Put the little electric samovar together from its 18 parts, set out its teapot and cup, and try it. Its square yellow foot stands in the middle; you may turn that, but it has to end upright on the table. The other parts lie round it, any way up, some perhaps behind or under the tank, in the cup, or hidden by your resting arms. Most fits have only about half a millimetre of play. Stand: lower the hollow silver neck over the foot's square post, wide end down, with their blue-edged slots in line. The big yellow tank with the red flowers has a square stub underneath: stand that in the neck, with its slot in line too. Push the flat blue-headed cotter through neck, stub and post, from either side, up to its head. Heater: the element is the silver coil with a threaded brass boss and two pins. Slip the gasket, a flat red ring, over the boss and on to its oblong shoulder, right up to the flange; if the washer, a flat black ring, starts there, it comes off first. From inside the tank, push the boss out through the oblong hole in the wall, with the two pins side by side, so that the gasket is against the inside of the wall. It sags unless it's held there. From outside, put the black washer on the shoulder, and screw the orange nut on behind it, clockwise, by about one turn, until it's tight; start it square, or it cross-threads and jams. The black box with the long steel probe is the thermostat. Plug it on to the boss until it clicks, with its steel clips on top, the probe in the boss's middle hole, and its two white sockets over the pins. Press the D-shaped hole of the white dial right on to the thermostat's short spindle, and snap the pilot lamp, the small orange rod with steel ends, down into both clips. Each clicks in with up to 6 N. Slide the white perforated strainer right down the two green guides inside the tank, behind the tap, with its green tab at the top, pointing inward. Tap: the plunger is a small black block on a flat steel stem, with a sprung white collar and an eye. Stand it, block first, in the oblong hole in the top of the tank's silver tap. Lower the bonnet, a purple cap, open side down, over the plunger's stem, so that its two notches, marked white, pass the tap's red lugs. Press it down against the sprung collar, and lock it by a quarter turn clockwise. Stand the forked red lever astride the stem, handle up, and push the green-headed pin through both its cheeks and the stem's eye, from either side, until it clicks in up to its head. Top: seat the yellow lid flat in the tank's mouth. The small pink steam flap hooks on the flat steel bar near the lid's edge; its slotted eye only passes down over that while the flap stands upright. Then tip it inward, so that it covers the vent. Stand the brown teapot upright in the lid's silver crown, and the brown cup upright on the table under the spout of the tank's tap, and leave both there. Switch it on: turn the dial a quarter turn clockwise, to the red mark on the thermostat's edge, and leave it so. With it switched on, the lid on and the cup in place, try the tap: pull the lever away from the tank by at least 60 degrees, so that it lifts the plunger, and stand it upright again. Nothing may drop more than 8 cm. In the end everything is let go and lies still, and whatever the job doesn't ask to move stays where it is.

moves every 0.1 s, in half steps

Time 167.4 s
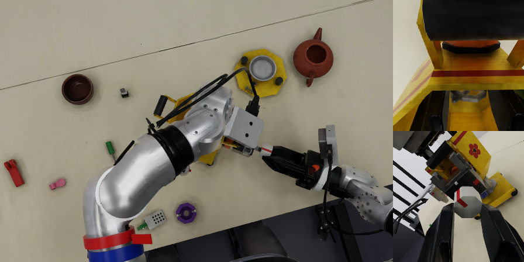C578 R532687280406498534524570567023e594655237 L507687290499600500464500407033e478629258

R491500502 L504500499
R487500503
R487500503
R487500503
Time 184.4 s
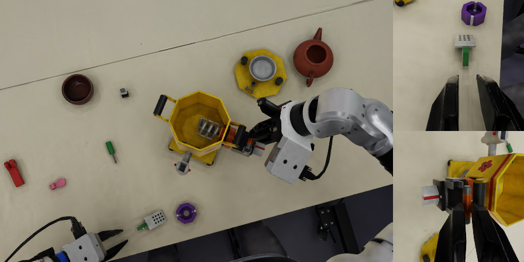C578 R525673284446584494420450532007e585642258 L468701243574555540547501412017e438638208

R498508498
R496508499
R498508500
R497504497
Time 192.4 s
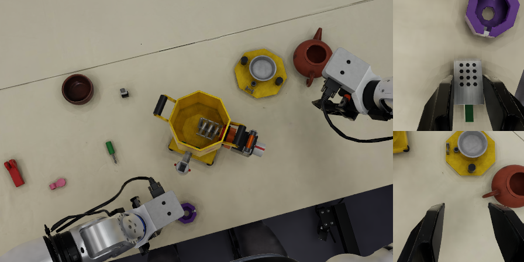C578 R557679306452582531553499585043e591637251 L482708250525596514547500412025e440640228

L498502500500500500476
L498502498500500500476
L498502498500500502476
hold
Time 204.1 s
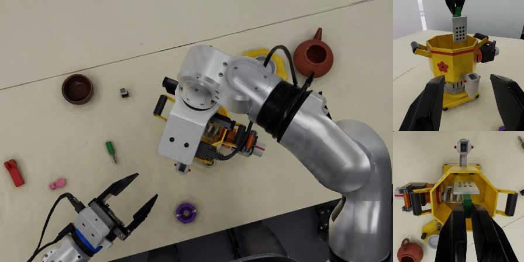C578 R501660287494599485407500536007e542612266 L482671264572503569569502428043e438635215

hold
hold
hold
hold
R498506498
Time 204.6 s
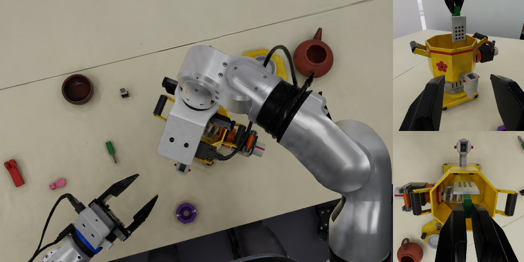C578 R501660287494599486407500536007e542612266 L482671264572503569569501428043e438635215

R497510495502502500494
R498516491
R501514494502502500494
R501512496
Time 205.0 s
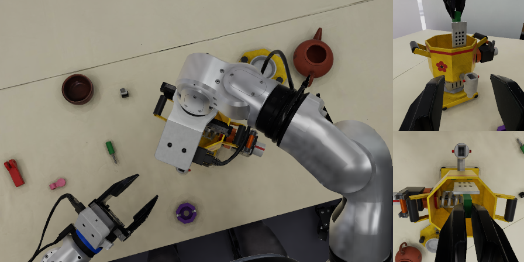C578 R500662285492599486407498537007e542611266 L482671264572503569569501427043e438635215

R501512496
R501514494
R501516494e495492495
R503518497e495494495
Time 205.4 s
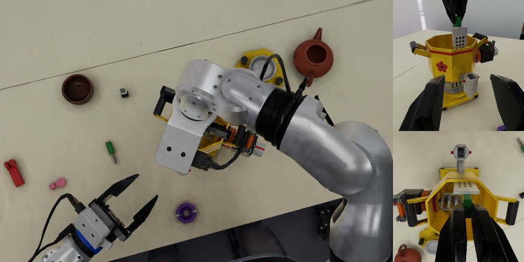C578 R500664285492599488407498537007e542611266 L482671264572503569569501427043e438635215

R503516497
R502516498
R500518498
R502516498
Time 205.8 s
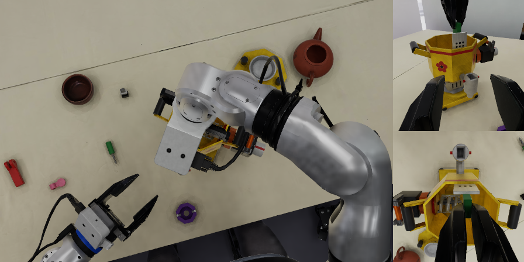C578 R499666284492599487407497537007e541611266 L482671264572503569569501427043e438635215

R504512499
R504508499
R504506499
R504506499
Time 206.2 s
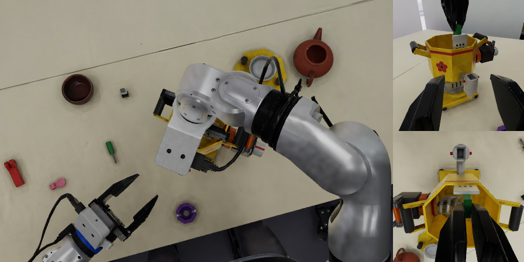C578 R499667284492599487407498537007e541611266 L482671264572503569569501427043e438635215

R504506499
R502504498
hold
hold
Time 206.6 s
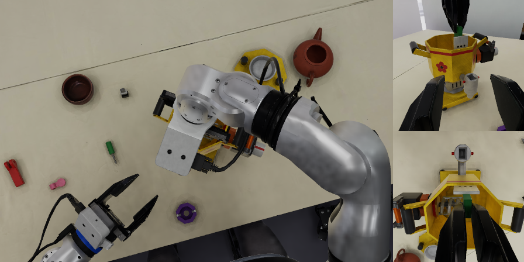C578 R500667284493599487407498537007e541611266 L482671264572503569569501427043e438635215

hold
R500502500
R500506500
R500508500
R500508500
R500510500
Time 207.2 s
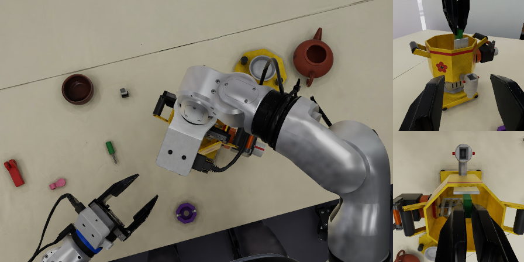C578 R500669284493599486407498537007e541611266 L482671264572503569569501427043e438635215

R500512500
R498514500
R498514500
R498516500
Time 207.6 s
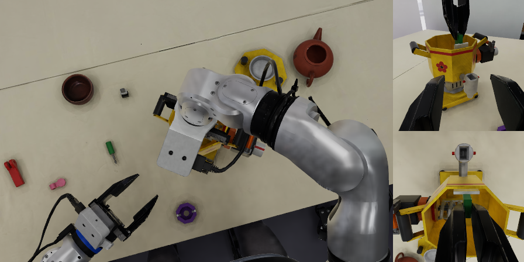C578 R500671284493599486407498538007e541612267 L482671264572503569569501427043e438635215

R498516500
R498512500
R498512500
R498514500
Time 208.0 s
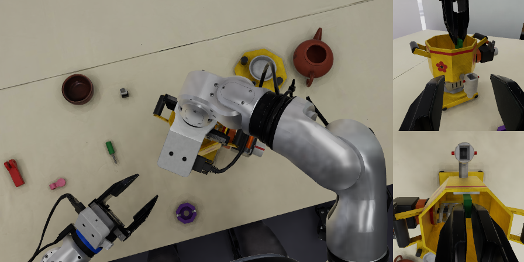C578 R500673284493599486407498538007e541613267 L482671264572503569569501427043e438635215

R498514500
R498514500
R498514500
R498512500
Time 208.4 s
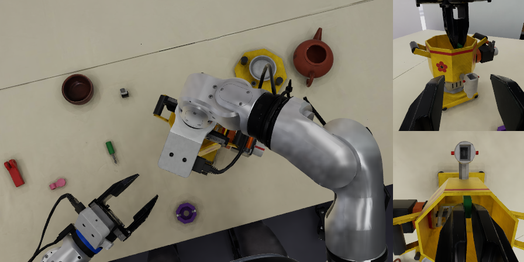C578 R500676284493599486407498538007e541614268 L482671264572503569569501427043e438635215

R498510500
R498510500
R498512500
R498514500
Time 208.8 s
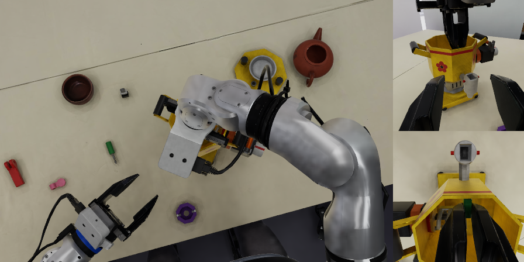C578 R500677284493599486407498538007e540615268 L482671264572503569569501427043e438635215

R498508500
R498504500
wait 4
R500500500
hold
hold
hold
R500500500500500500514 L495500511491494502500
R500500500500500500507 L490498524485486503500
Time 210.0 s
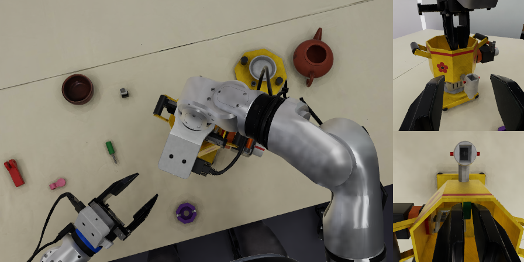C578 R500678284492599486407498537009e540615268 L482671264572504569569502428043e438635214

R502490502 L481502549470470505495
R501480504 L477510565457462507495
R503460505 L472518576449454509494
R501442506 L470526577444450510500
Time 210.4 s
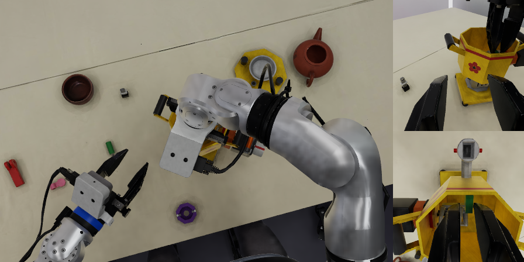C578 R501676285494599487407500537013e540614268 L478670275555521581583493445038e439629211

R496442481503486503512 L468532577442448509495
R490450455506472501512 L468536579442448509500
R488490417510454500522 L464538578442448511500
R487526396513442499517 L455536582446444512500e501616568
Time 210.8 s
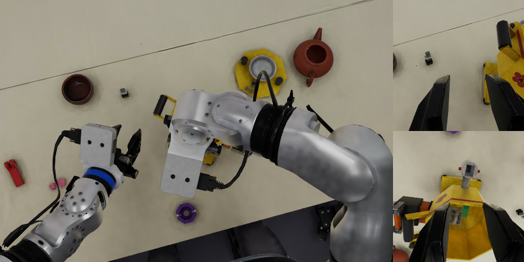C578 R499669276496600491402497518036e541608263 L473679290524558578597486480033e441630223

R490568393513442497517 L456528586450444511500
R490592401513444497510e456512496 L449492605462440512500e562684604
R492604418513454499505e446534504 L425478620464428512500e589624621
R489606432512460503500 L404504597455424510500
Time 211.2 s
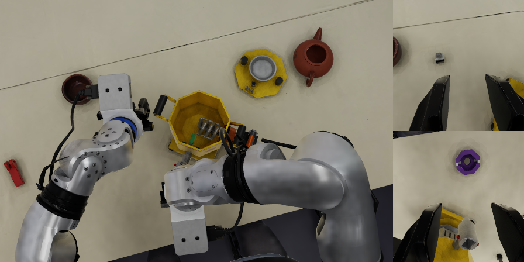C578 R498686258501600497401500485049e533610262 L471685306500578563599491511033e450652241

R488584454510472502500 L417522557460444513500
R490562473505482503500 L445528533469462511500
R495530493503494503500 L470520514482480506500
R500512500 L482508506493490503500
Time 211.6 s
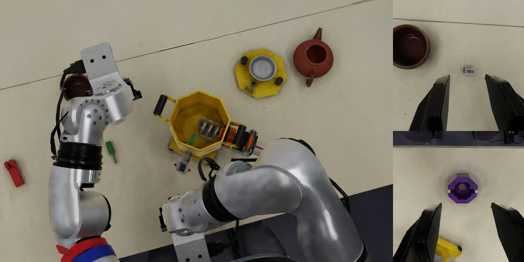C578 R496696253500600500403500474049e525616261 L463689312484587546594500533033e460648252

L491498502e506504501
L501492504
L501490504
L501488506
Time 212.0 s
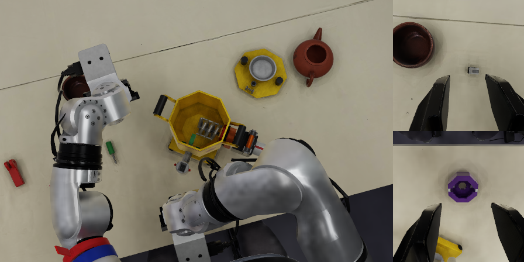C578 R496696253500600501403500475049e525616261 L462690312484587546594500534033e461649252

L503490505
L503494503
L504496501
hold
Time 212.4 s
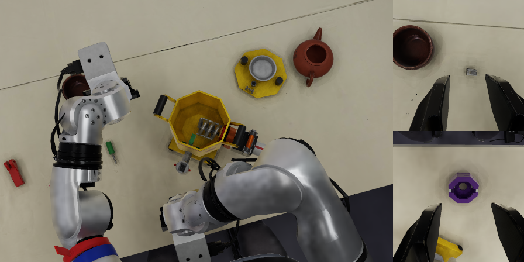C578 R496696253500600501403500474049e525616261 L462688313484587547594500533033e461648252

hold
hold
hold
R500510502 L504514499500504502492
R499520504 L507526497500508502492
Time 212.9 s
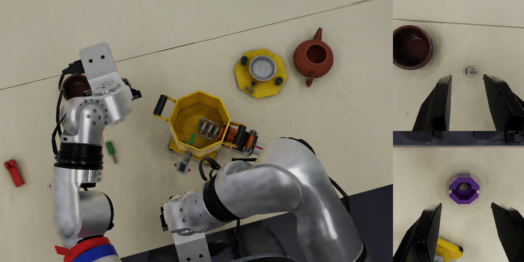C578 R497697253500600500403500475049e525616262 L463689313484587547594500533030e461649252

R499532506 L511538498500510500493
R496532507 L513538499500510500500
R496530507504500501500 L510534500502508500500
R497516505 L506520501
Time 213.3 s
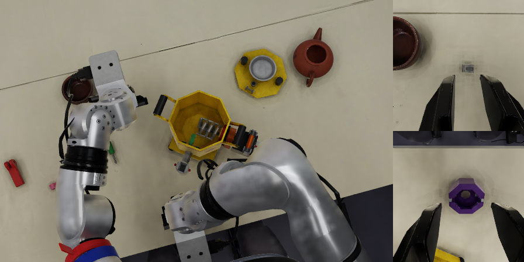C578 R497703253500600500403500475049e523621262 L465696312486587547596500527023e461652251

R497514505 L503516505
R498514502 L501516506
R498516502 L497518505
R497514503 L494516507
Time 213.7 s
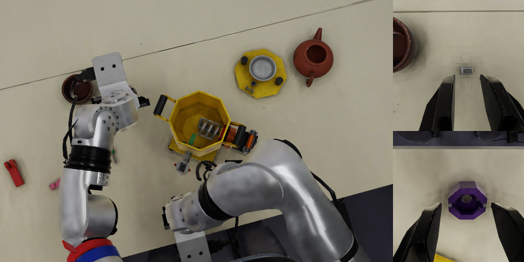C578 R497705253500600501403500475049e523622262 L465698313487587548597500526023e462652251

R497514503 L496516509
R498514502 L494514509
R498512502 L492512506
R498506502 L495506505
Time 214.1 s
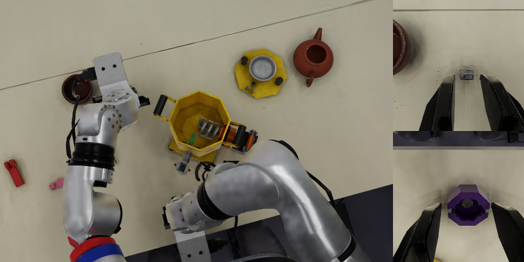C578 R497707253500600501403500475049e522624263 L465701314487587548597500526023e464652252

R498502502 L497500503
R498500502502500500460 L497498503500500502477
R498500502500500500460 L497498503500500502477
R498500500500500500463 L496500501500500502490
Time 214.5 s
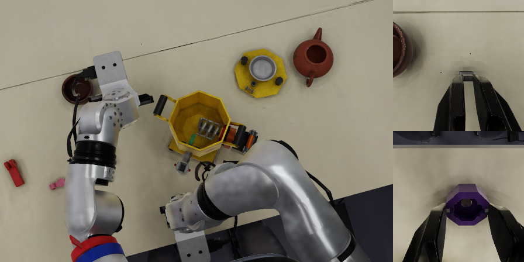C578 R496707254500600501403500475038e522624263 L465701314487587548597501526009e464652253

R498500500500500500463 L498500500500500500492
R500500498500500500463 L498500500500500500492
L500500500500500500492
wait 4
R500492500 L498490500
R500484500 L500480500
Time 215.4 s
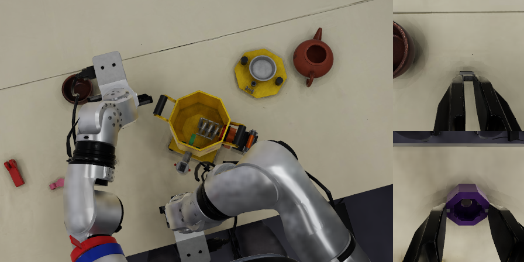C578 R496707254499600502403500474038e522623262 L464701314486587548596501526009e463651252

R502462498500502502490 L499458494500508500492
R505446495497504503490 L498440489500516498492
R520424486490512510490 L495430470500540498492
R532410477482516516490 L498430454500560498492
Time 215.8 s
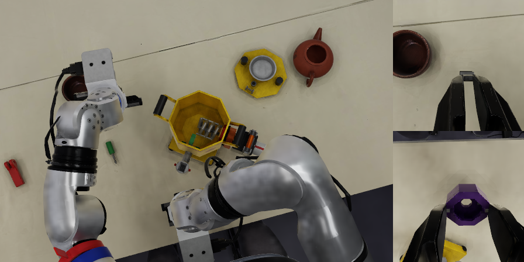C578 R498696254494600501402494479038e530615263 L461690311492586550599501513009e457647249

R548396478473524529490 L509436443498578498492
R556394480468530534490 L524448438496586499492
R563400496464534539490e692484493 L527458436497586503492
R566408507460534540490e697520471 L529464437497586503492
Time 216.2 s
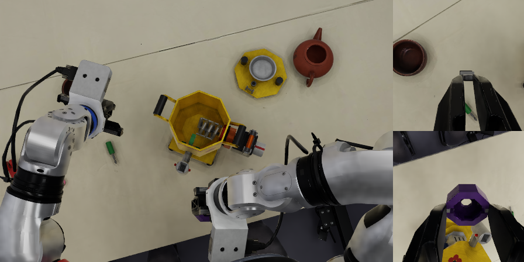C578 R507675255468594487405468506038e558607261 L463680300518587547593500464009e447638241

R564422527462534541490 L536470441498586502492
R559432540464532541490 L538470443500586502492
R553448563464534543490 L542476444500586502492
R550458579461534544490 L545476445500586502492
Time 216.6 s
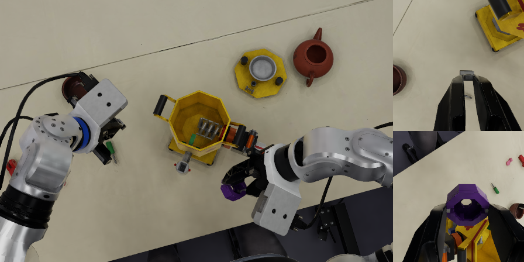C578 R516664263442579480420450533038e582615253 L468675291536587534568500427009e444632235

R541474591464532541490 L551478448500586502492
R532480602470532542490 L553478448502584500492
R521488589480526532490 L558482452502584500492
R510488572487520528490 L564484453502582500492
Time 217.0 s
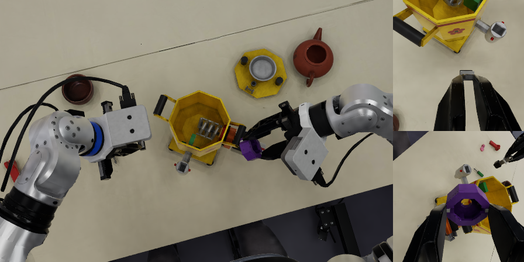C578 R523664280422559478441444559038e583621256 L480671280549587507516499401009e444630235

R503488542496510518490 L573490457504582501492
R499488520500506510490 L581496459502580498492
R498486508501502506490 L570500471502562498492
R497490505 L555502482502546498492
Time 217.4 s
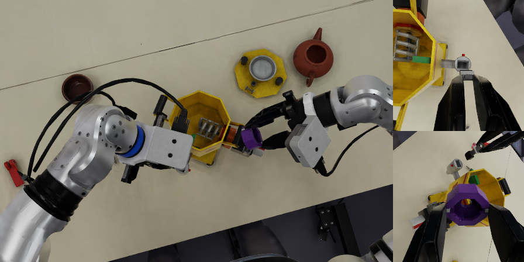C578 R524663283419555480445443561038e582623258 L492671273547587486473499404009e447631240

R497490505 L528500494502522498492
R497494503 L512498501502508498492
R498496502 L501494506
R498496502 L503494507
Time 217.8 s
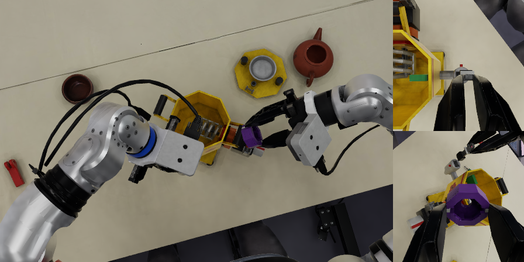C578 R524662283418554480447442562038e582623258 L495671272545587481463499407009e449631243

R498496502 L503494507
L501496506
L501496504
L501496504
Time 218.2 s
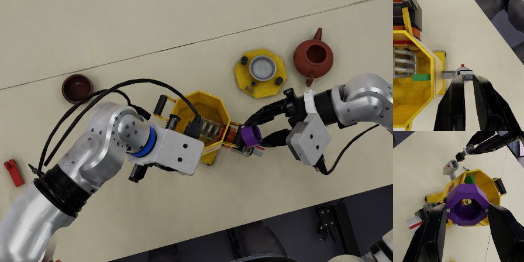C578 R524662284418554480447442562038e582623258 L496671272546587482464500407009e449631243

hold
hold
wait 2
L500508500500500502492
L498512502499500504492
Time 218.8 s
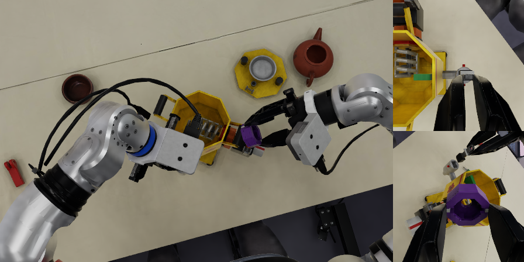C578 R524662283418554480447442562038e582623258 L496671272546587482464500407009e449631243

L496514501
L496516501
L498518502
L498514502e502490500
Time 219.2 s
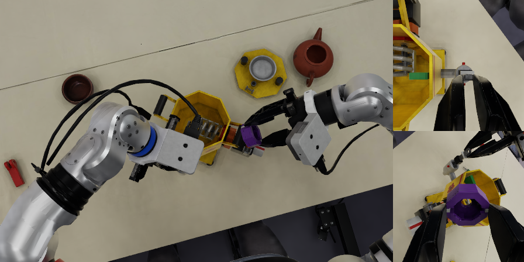C578 R524662283418554480447442562038e582623258 L495674273545588482464499407009e449632243

L500508500e502486498
L500504498
L500502498
hold
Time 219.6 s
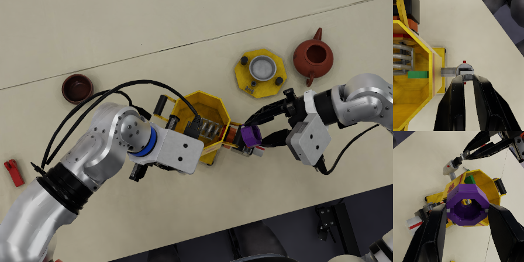C578 R524662283418554480447442562038e582623258 L495675273544588482464499407009e450631243

hold
L500502498
L500506500
L500508498
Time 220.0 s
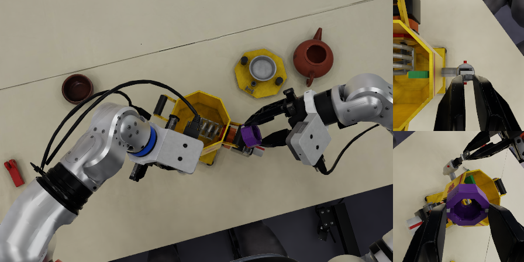C578 R523662283418554480447442562038e582623258 L495675273545588483464499407009e449631243

L500510498
L500514498
L500516498
L498518498
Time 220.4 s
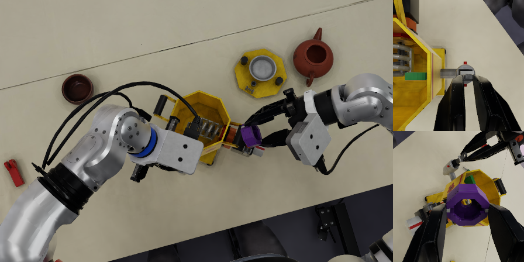C578 R523662283418554480447442562038e582623258 L495677273545587482465499406009e449631243

L498518498e502496500
L498518498e502496500
L498520498
L500518498
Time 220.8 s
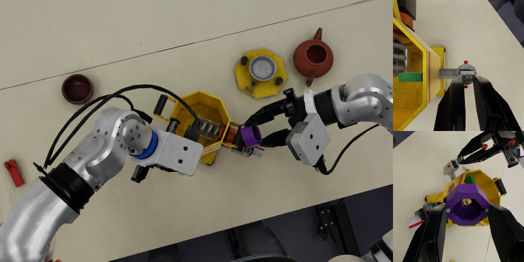C578 R523662283418554480447442562038e582623258 L495679273545588483464500407009e450631243

L498516498
L498516500
L498516498
L498512498
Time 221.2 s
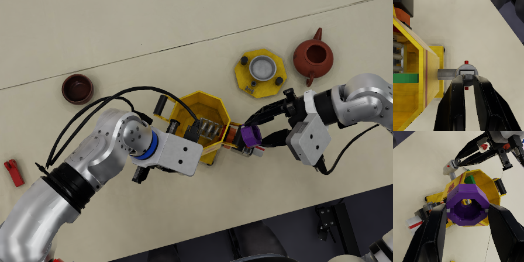C578 R523662283418554480447442562038e582623258 L495681273545587482465499407009e450632243

L498506498
L498506498
L498506498
L498504500
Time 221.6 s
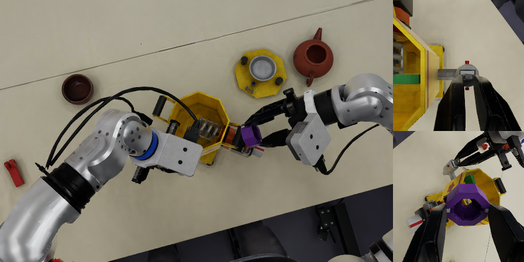C578 R523662283418554480447442562038e582623258 L495682273545588482464499407009e450633243

L500504500
L500500500
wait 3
R492496498498502508490 L500500500500500500514
R486490499496504516490 L500500500500500500510
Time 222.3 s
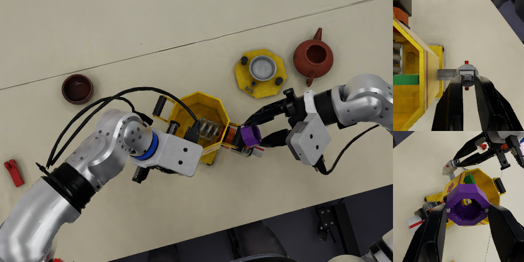C578 R523662284417552481449441563038e582623259 L495682272545588482464499407015e450633243

R468476495490508535490 L496492501500500500507
R455466492487512548490 L493484505
R443458491483514558490 L488462509499494494500
R441452491484516562490 L489442514497490485500
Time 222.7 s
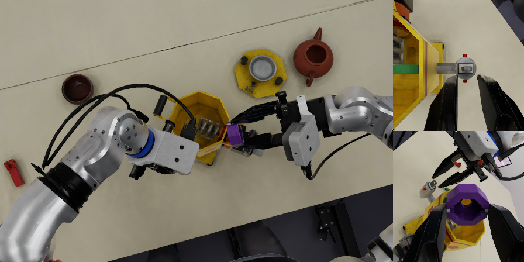C578 R515657283404525485472436572038e581627260 L493679273546587482466498406018e449632243

R443454491484514562490 L498420518491478467515
R447456488487512558490 L508408520488470454515
R459462489490508545490 L513398524484460445522
R473468492494506534490 L517394522481458440515
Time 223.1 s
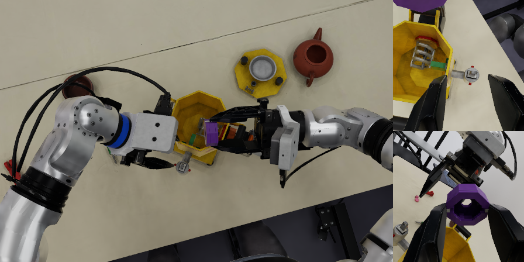C578 R507652282401493493499439579038e579632264 L494665277569571487485497401042e447630240

R485480493498502518490 L517396522481458438509
R494490492500500508490 L515396522483458441500
R499496494 L512414517486466452500
R499498494 L511434513490476463500
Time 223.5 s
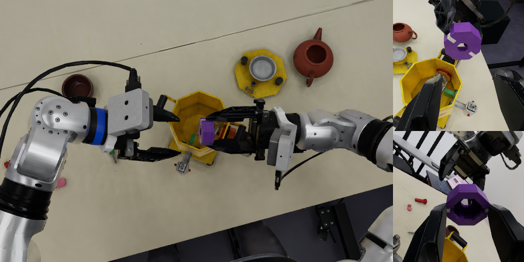C578 R505650282401487495504440580038e578634265 L496651280588548498504489401048e445630237

R499500494 L507462506495488478500
R499500494 L503478503498494489500
R501500496 L500486500
L500490500
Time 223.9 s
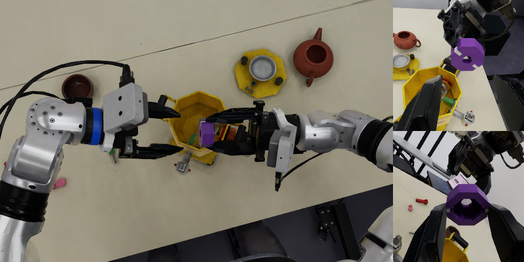C578 R505650282401487494503440580038e578634265 L496648281591541502509485402048e445630236

L500490498
L502490498
L502492498
L502494500
